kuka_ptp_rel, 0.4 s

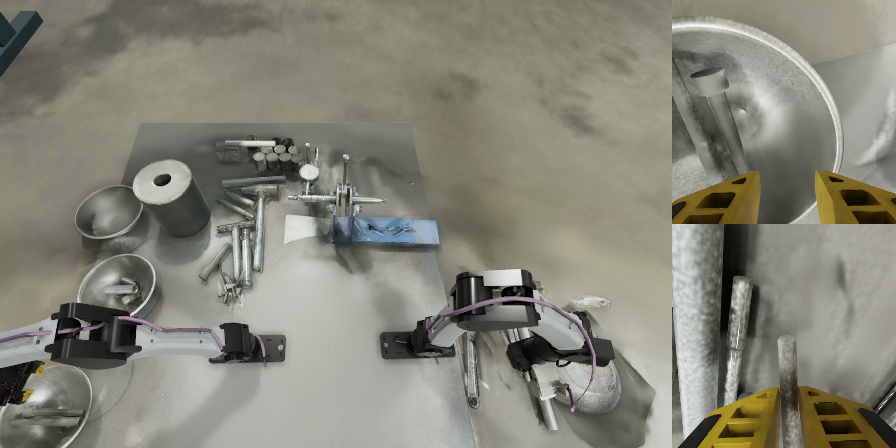R joints -101 90 54 -55 0 65, -48 -476 46, 0 1 -100, -24 97 1, 10. L joints 102 131 129 -84 3 21, -83 676 125, 5 6 -100, 99 -17 3, 29. Camera -193 20 969, 52 -3 -85, -3 -100 2

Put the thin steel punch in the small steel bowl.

R: PTP_REL {A1 16.70, A2 -14.42, A3 -0.90, A4 -2.14, A5 -8.12, A6 -8.74}
R: GRIP(0.0)
L: PTP_REL {A1 -11.60, A2 -10.18, A3 -10.02, A4 5.56, A5 7.37, A6 -2.37}
L: GRIP(34.8)
